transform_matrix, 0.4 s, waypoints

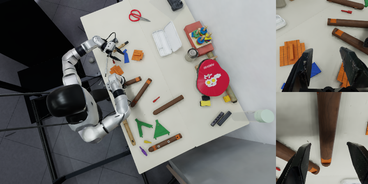R 247 101 57, 25 0 -97, -1 100 0, 53. L 288 252 122, 60 -71 -37, -76 -65 0, 42. Camera 240 -160 1040, 7 17 -98, 93 -37 0
right matrix: -0.967 -0.008 0.253 0.247 -0.007 1.000 0.004 0.101 -0.253 0.002 -0.967 0.057; gripper: 0.053
left matrix: 0.242 -0.759 0.604 0.288 -0.275 -0.651 -0.707 0.252 0.930 0.005 -0.367 0.122; gripper: 0.042

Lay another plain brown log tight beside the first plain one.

right matrix: -0.965 -0.017 0.261 0.253 -0.017 1.000 0.003 0.103 -0.261 -0.002 -0.965 0.016; gripper: 0.049
left matrix: 0.243 -0.759 0.604 0.288 -0.276 -0.651 -0.707 0.253 0.930 0.005 -0.368 0.122; gripper: 0.043
